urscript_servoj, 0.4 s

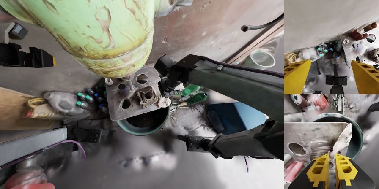R joints 42 107 83 -61 -3 112, 268 -108 98, 4 10 -99, -94 -35 -7, 9. L joints 14 78 99 -83 6 12, 279 413 318, 48 2 -88, 2 -100 -1, 93. Camera 69 -11 551, 37 5 -93, 7 -100 -3
servoj([0.7286, 1.8671, 1.4467, -1.0564, -0.0498, 1.9477]) # right
rq_move(229) # right
servoj([0.2387, 1.3584, 1.7202, -1.4432, 0.0991, 0.2040]) # left
rq_move(0) # left

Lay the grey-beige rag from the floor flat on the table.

servoj([0.6679, 2.1346, 1.6894, -0.9667, -0.0217, 1.9509]) # right
rq_move(255) # right
